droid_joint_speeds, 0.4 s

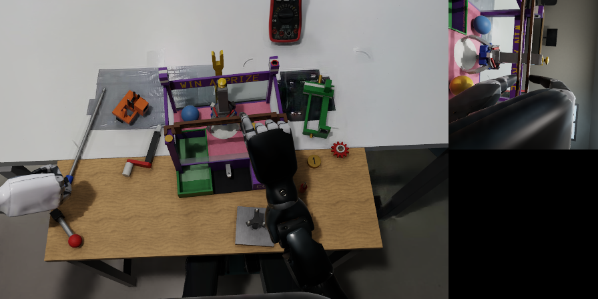R joints -26 -1 17 2 -87 6 -24, 507 -30 194, 89 41 -21, 19 9 98, 16, tips -6 91 167, -6 133 176, -16 97 119, -34 98 119, -51 98 109. L joints -58 76 -74 11 105 -9 53, 446 347 86, 77 -6 -64, -24 -95 -19, 30, tips -14 93 170, -15 147 177, 1 103 122, 22 107 121, 38 110 118. Camera 149 -7 872, 40 1 -92, -3 -100 -3

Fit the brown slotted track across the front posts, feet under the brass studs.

[0.07, 0.01, 0.03, -0.07, -0.04, 0.02, -0.02, 1.00, 0.000, 0.000, 0.000, 0.000, 0.000, 0.000, 0.000, 0.000, 0.000, 0.000, 0.000, 0.000, 0.000, 0.000, 0.000, 0.00, 0.00, 0.00, 0.00, 0.00, 0.00, 0.00, 0.63, 0.000, 0.000, 0.000, 0.000, 0.000, 0.000, 0.000, 0.000, 0.000, 0.000, 0.000, 0.000, 0.000, 0.000, 0.000]
